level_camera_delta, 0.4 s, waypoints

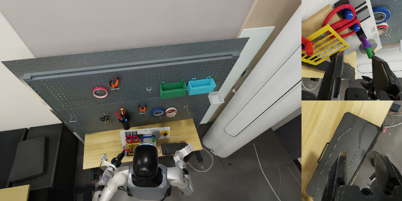R 244 1230 377, 33 79 52, 53 30 -79, 32. L -189 1113 324, 45 21 87, 50 -86 -5, 36. Camera 1328, 0 82 57, 100 0 0

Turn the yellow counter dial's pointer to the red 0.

R467471511526427427500 L500500500500500500501
